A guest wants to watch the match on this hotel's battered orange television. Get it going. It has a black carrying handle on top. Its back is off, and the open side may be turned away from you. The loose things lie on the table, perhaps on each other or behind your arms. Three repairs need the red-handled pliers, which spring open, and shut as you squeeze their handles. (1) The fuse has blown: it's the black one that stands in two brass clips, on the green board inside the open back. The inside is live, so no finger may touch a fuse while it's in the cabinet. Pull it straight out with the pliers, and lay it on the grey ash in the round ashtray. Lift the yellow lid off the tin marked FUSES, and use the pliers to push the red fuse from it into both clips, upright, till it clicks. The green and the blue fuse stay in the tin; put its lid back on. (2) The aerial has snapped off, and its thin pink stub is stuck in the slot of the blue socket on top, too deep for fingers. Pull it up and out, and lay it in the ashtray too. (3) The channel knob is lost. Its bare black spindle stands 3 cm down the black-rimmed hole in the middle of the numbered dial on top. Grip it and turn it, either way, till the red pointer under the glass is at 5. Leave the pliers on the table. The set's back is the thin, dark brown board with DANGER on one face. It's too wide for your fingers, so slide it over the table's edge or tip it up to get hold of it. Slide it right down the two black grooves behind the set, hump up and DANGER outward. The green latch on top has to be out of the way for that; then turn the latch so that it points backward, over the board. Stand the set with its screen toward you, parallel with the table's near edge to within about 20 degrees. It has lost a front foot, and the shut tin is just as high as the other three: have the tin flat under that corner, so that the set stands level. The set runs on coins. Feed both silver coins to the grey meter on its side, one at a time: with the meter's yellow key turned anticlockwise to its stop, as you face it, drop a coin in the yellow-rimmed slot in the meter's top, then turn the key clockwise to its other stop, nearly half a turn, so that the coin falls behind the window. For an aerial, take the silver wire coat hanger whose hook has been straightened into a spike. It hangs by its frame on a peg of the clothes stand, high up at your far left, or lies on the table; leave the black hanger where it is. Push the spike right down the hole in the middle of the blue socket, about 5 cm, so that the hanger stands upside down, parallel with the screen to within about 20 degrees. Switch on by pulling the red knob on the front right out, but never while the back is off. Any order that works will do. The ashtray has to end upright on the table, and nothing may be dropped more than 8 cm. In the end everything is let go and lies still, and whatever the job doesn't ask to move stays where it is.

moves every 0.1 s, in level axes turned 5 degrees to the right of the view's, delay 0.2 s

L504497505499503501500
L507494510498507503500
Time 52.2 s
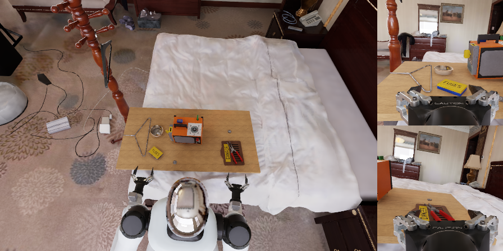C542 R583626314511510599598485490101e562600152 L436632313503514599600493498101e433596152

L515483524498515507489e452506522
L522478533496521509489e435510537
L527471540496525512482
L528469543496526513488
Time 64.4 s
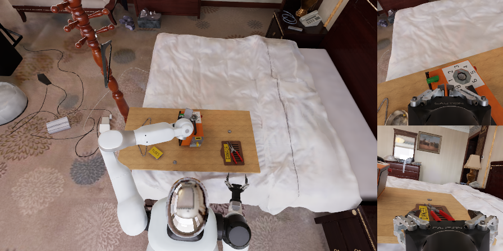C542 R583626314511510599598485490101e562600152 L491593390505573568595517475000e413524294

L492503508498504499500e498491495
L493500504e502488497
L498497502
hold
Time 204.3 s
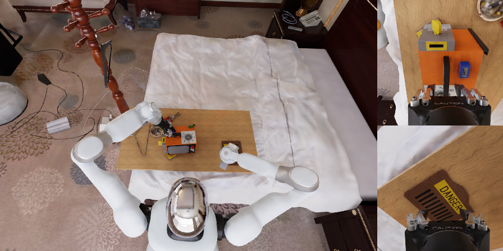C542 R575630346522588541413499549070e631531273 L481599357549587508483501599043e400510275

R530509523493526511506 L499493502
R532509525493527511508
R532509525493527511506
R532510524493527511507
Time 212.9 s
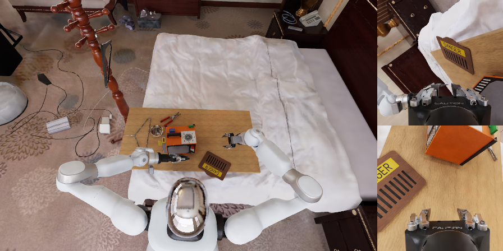C542 R560622365454582534490457590056e639545263 L507618321593528526463580547028e377546260

R512486508498519522489 L531546473481488482500
R513486508498520522492 L531545475482488482500
R512487506497520522494 L532543478482488481500
R511487505497519522500 L534543480482488481500e531581505
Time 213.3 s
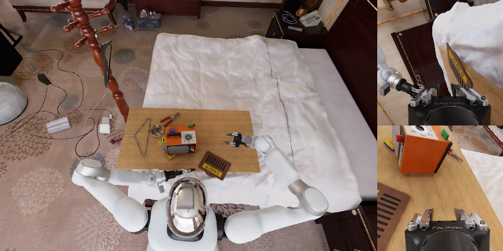C542 R564616369440564547531464588043e644550251 L519634311591509540482597519028e384567270

R510487505498518521500 L532533493489492488500e527563499
R510487505498518521500 L528523504494496495500
R509488504497517520500 L518510511
R509490504497516519500 L511506506
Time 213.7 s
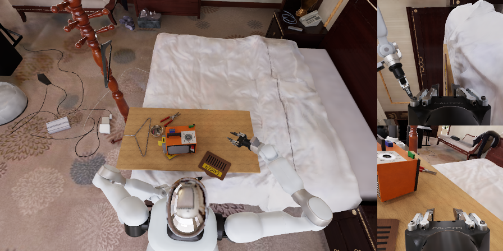C542 R568609372437545563564483575041e646552243 L532647307587500549500600500028e394590275

R505493502499511513500 L504504504
R503497500499506507500 L502503501e498506494
R501499500499503503500 L500503500e497505493
L499502501
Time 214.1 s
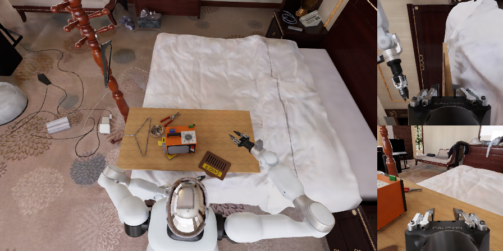C542 R570606374441535573577500563041e647552238 L535648309587500549500600500028e398594276

hold
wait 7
L506500504500500500493
L511499506500500500493
L513498507500500499495
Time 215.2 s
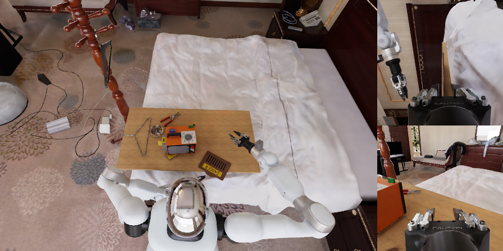C542 R571606374441535573578500563041e647552238 L536649309587500550500600499026e398595275

L510499506
L506500504e502507496
L505500503e500507494
L505499504
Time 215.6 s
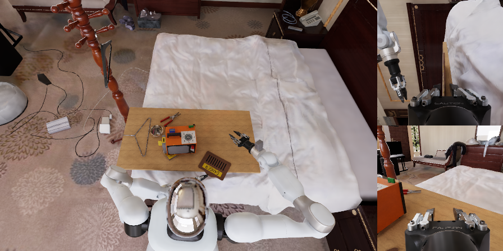C542 R571606374441535573578500563041e647552238 L540649311587500549501600499021e401597276

L506499504
L507499503
L505500503
L502500502500500500479
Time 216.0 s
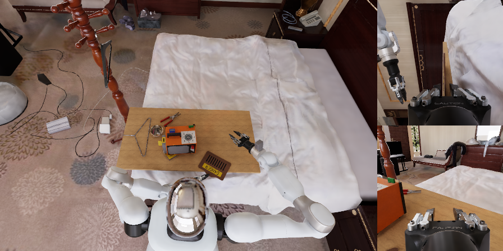C542 R571606374441535573578500563041e647552238 L542649313587500550501600499021e401599276

L500500501500500500479e499503496
L500500501500500500489e498503496
hold
hold
